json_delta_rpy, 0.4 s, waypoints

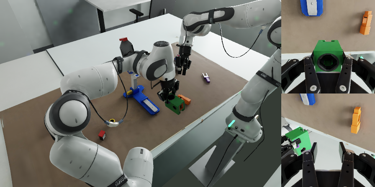R 358 -191 204, -45 49 -74, -8 -85 -52, 46. L 258 -3 171, -15 -17 -97, 5 -99 16, 55. Camera -175 522 868, 57 -42 -70, -59 -81 0

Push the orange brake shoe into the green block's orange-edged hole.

{"right": {"position": {"x": -33.4, "y": -2.0, "z": -29.4}, "rotation": {"roll": -13.5, "pitch": -5.1, "yaw": 4.4}}, "left": {"position": {"x": -11.7, "y": 28.7, "z": -70.7}, "rotation": {"roll": 7.4, "pitch": -6.8, "yaw": -1.6}, "grip": 0.17}}
